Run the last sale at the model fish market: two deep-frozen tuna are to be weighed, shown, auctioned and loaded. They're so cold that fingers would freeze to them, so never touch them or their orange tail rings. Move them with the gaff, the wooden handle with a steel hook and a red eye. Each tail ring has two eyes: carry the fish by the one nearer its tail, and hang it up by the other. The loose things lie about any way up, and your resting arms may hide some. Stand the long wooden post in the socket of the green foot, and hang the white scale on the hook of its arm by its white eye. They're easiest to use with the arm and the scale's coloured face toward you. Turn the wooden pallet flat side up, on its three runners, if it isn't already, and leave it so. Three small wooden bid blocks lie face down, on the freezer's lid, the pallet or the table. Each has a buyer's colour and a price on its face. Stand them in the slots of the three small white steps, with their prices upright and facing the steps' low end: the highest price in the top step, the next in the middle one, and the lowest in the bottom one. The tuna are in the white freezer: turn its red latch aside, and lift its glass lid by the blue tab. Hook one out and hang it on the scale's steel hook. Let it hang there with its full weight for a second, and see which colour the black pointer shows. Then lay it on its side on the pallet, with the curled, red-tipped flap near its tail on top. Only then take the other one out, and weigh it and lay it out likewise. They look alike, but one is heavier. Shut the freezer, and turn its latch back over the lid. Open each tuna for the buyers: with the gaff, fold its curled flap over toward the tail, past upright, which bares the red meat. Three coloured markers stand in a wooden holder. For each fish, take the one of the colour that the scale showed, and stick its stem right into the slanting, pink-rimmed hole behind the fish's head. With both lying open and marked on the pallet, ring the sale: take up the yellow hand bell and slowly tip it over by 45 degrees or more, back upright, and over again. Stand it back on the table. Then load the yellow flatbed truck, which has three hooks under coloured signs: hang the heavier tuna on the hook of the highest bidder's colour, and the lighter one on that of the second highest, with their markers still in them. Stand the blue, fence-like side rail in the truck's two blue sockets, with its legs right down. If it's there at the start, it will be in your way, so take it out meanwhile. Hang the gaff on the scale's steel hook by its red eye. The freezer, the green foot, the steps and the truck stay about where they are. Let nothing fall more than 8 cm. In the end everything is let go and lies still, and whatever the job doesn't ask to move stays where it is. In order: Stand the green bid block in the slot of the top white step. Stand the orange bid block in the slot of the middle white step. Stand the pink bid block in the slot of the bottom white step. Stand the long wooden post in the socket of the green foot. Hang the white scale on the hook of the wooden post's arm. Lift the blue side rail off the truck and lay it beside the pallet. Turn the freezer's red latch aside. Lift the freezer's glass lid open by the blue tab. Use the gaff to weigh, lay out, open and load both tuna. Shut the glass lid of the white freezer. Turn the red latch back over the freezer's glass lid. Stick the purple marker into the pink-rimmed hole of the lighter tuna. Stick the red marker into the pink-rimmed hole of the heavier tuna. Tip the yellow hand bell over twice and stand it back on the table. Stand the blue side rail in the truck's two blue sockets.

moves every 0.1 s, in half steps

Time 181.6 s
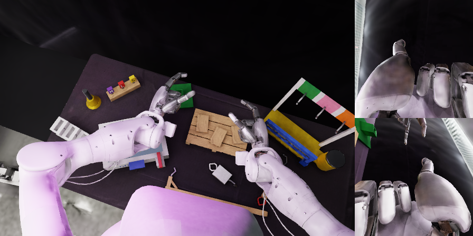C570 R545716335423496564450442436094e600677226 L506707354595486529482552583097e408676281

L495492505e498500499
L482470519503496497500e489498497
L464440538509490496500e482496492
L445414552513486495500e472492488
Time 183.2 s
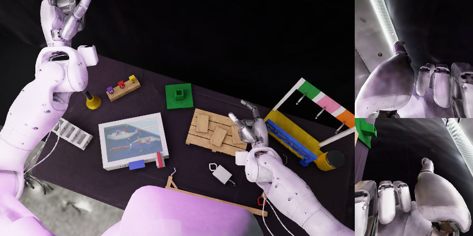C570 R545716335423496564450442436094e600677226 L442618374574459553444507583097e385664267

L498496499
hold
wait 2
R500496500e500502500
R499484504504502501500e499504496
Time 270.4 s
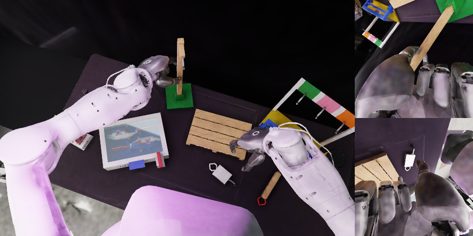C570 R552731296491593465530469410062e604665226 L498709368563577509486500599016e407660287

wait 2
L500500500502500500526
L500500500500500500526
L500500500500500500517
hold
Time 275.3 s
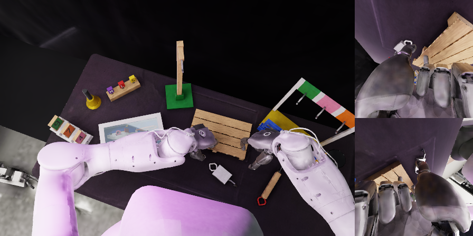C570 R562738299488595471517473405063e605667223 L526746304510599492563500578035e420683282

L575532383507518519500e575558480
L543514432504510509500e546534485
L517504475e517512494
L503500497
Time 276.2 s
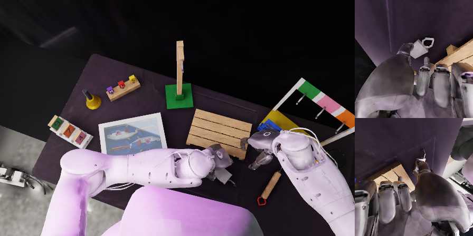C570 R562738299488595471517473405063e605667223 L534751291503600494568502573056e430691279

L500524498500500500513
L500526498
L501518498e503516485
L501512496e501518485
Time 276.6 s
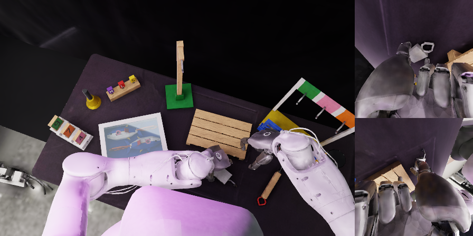C570 R562738299488595471517473405063e605667223 L534755291503600494568502574063e431693278

L501514496
L502508500500500498460
L501502498500500498460
L500502498500500500461
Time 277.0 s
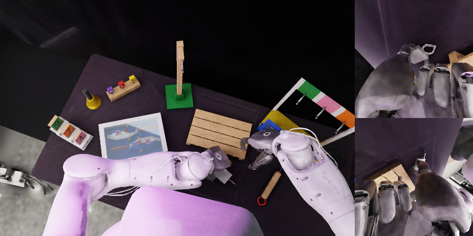C570 R562738299488595471517473405063e605667223 L534757291504600494568502574043e431694277

L500502498500500502461
L500502498500500500461
hold
hold
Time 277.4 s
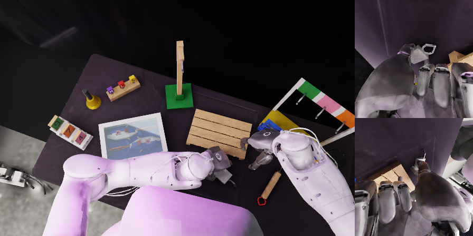C570 R562738299488595471517473405063e605667223 L534757291504600494568501574043e431694277

L498490499
L498478499
L501470504
L503470503
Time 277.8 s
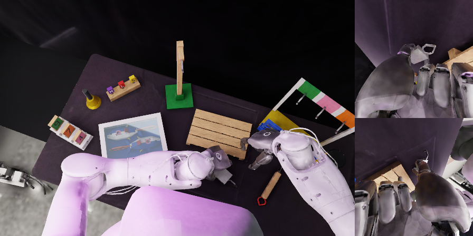C570 R562738299488595471517473405063e605667223 L533753290503600494568502573043e430693277

L502470501
L500470502e498508492
L500476502e497512488
L502488500
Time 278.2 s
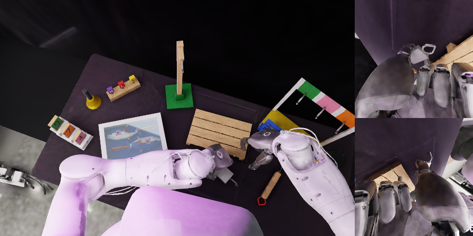C570 R562738299488595471517473405063e605667223 L533747291503600494568502574043e429694277

L502496500
hold
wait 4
L497498503496496499490e496500499
L482498511486488493490e478502495
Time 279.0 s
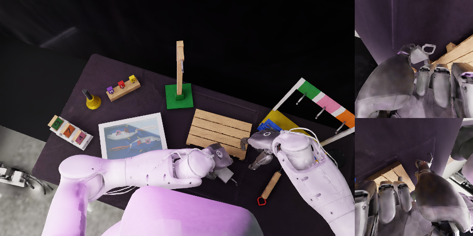C570 R562738299488595471517473405063e605667223 L533747291505599491566503575043e427694276

L464498521474478486490e454502486
L446494532466468479490e436500481
L431484545463460474490e422494474
L418474559462454472490e414488467
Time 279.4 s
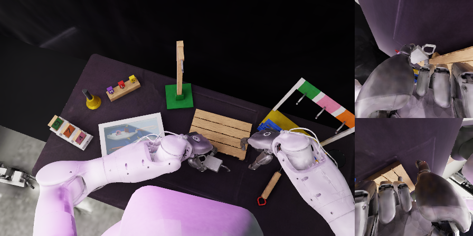C570 R562738299488595471517473405063e605667223 L523744298524593472549513586043e415694272

L408464570464448470490e411480464
L401456575470448468490e413470463
L399450578477450473490e421464463
L404448572484456475490e432462467
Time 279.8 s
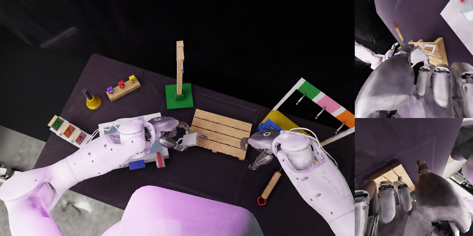C570 R562738299488595471517473405063e605667223 L502734314557576468518527595043e397688264

L416452561489462480490e446464472
L435462546492472485490e460470479
L461478526496484493490e479482489
L486490510e493494496
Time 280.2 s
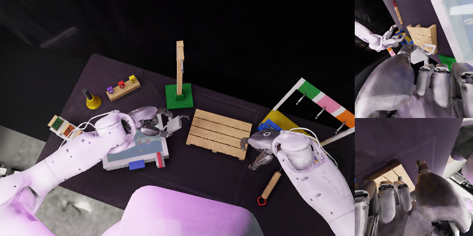C570 R562738299488595471517473405063e605667223 L488726325571567478500532595043e388682260

hold
hold
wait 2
R488500503499502504500e497504505
R453500511496504519500e489518513
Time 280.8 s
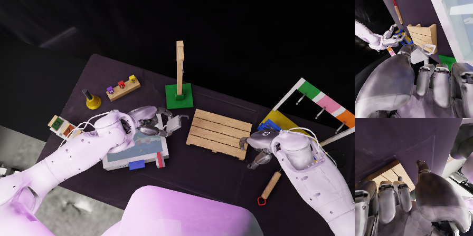C570 R559738300484594470517473405063e604668224 L488726325571567478500532595043e388681259

R409498522495506540500e475536525
R372490531495508557500e464552529
R351478538494514569500e452566530
R345464541491520580500e441576527
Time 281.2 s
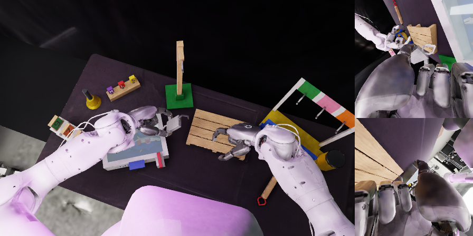C570 R535735307447579470520477405063e598678229 L488726325571567478500532595043e388681259

R357454547486526586500e432580518
R381450551484532586500e426580510
R414454552483536584500e424576500
R446468550481536576500e426566493
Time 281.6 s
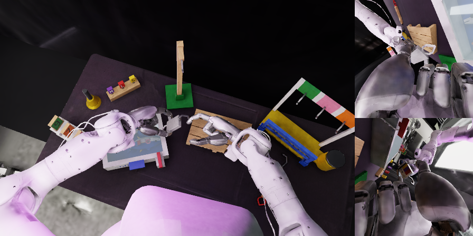C570 R508724319403518486510475404063e581696231 L488726325571567478500532595043e388681259

R471482544480534562500e436554489
R487492532483528547500e452538487
R496500517490516527500e471522492
R499502506498506509500e489508497
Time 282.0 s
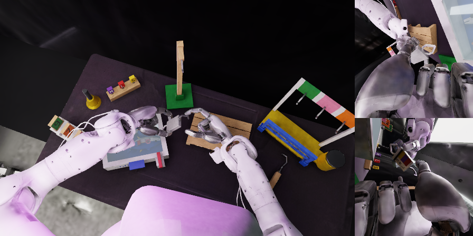C570 R506722325401488502502467405063e571704230 L488726325571567478500532595043e388681259

hold
hold
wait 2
R494498501500498500500
R488498501500496500500
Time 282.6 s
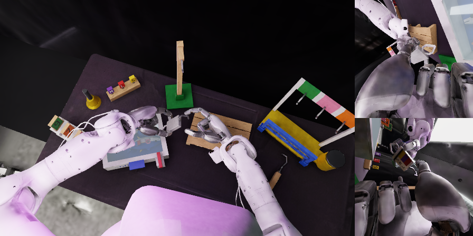C570 R506722326401488502502468405063e571704230 L488726325571567478500532595043e388681259

R486500501502496501500
R488500503502496501500
R492500500
R492500500
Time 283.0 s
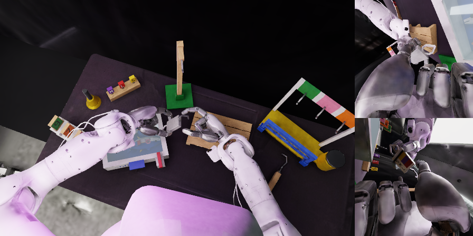C570 R503722326401487500505469405063e568704232 L488726325571567478500532595043e388681259

R492500500
R492500500
R492500500500498500500e485508499
R492500500e485508499
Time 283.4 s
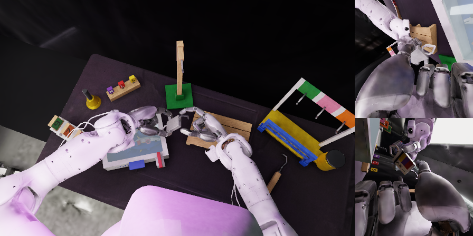C570 R501722326401487499505469405063e567705232 L488726325571567478500532595043e388681259

R492500500
R494500499
R494500501
R494500499
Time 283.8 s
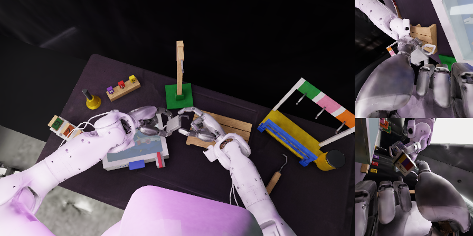C570 R500722326401487499505469405063e566705232 L488726325571567478500532595043e388681259

R494500499
R494500499
R494500499
R494500499
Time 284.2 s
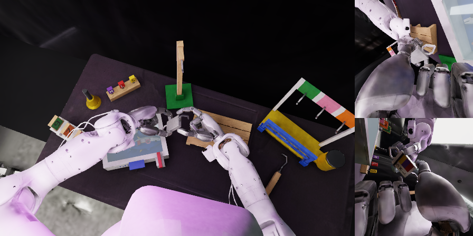C570 R499722326401487499505469405063e565705232 L488726325571567478500532595043e388681259

R492500500e487508497
R494500499e485508497
R498500499500498500460
R500500500502498500460
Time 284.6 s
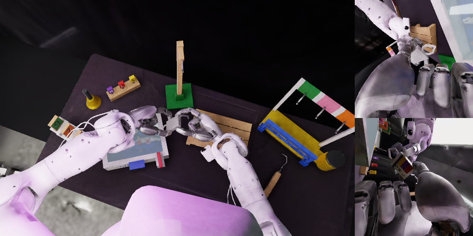C570 R498722326401486498506469405045e564706231 L488726325571567478499532595043e388681259

R500500502500500500460
R500502502500500500460
R500502502500500498460
hold
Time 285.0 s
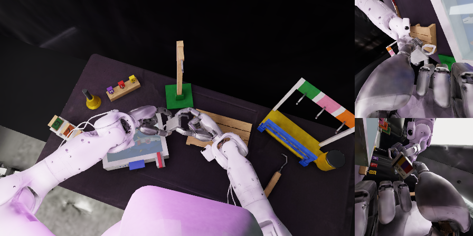C570 R498722326401487497507469405045e563706232 L488726325571567478499532595043e388681259

hold
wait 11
L501500498500502498527
L501500498500502498527
L501500498500502500520
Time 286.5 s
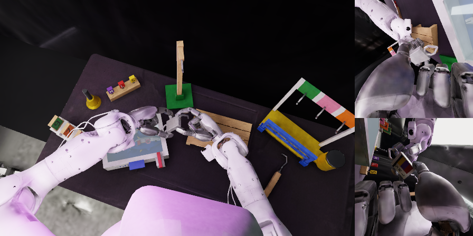C570 R498722326401487498506469405045e564706232 L488725324571566477501532595062e388682259

L499502502
hold
hold
hold
L490492502
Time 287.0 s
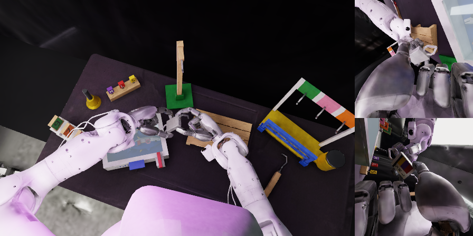C570 R498722326401487498506469405045e564706232 L488726325571567477501532595063e388682260

L483484506
L479482507
L481484505
L481484505
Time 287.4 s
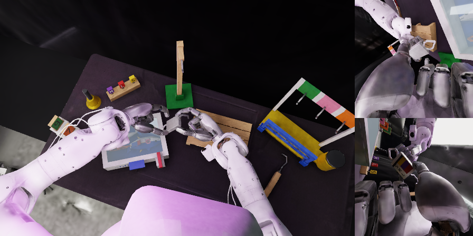C570 R498722326401487498506469405045e564706232 L484722326571567477501532595063e385678259

L481482507
L489490505
hold
hold
